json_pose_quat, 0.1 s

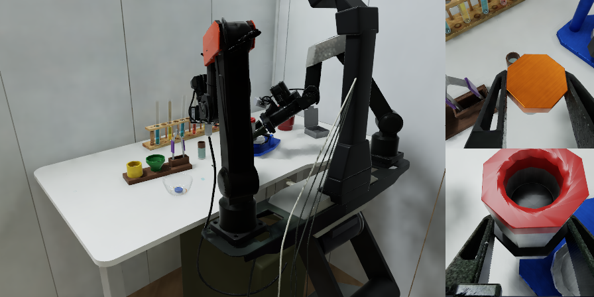R 333 -10 84, 45 71 -55, 84 -54 -1, 54. L 317 181 188, 78 -52 -35, -56 -83 0, 42. Camera -496 756 501, 73 -57 -39, -61 -79 0
{"right": {"position": [0.333, -0.010, 0.084], "rotation": [0.231, -0.772, -0.421, -0.416], "gripper": 0.054}, "left": {"position": [0.317, 0.181, 0.188], "rotation": [0.166, 0.785, -0.241, 0.545], "gripper": 0.042}}

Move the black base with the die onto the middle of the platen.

{"right": {"position": [0.346, -0.039, 0.094], "rotation": [0.222, -0.776, -0.405, -0.429], "gripper": 0.042}, "left": {"position": [0.317, 0.181, 0.189], "rotation": [0.166, 0.785, -0.241, 0.546], "gripper": 0.030}}
